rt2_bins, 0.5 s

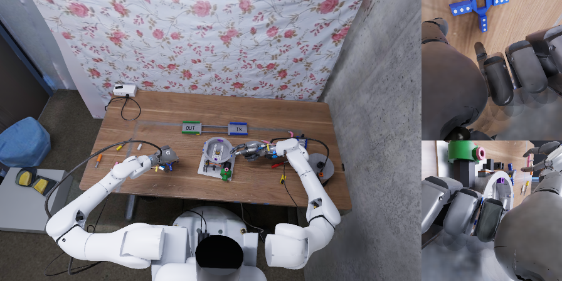R 487 -98 160, -57 81 -15, -54 -22 81, 63, tips -66 -128 230, -64 -204 232, -21 -142 134, -1 -145 130, 17 -145 120. L 444 240 74, 17 23 -96, 86 -50 3, 45, tips -81 140 217, -80 196 217, -35 150 115, -15 151 116, 7 157 113. Camera -93 26 1264, 51 0 -86, 5 -100 2

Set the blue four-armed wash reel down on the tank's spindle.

0 128 128 128 128 128 128 79 128 128 128 128 128 128 128 128 128 128 128 128 128 128 128 135 138 121 128 134 139 127 128 128 128 128 128 128 128 128 128 128 128 128 128 128 128
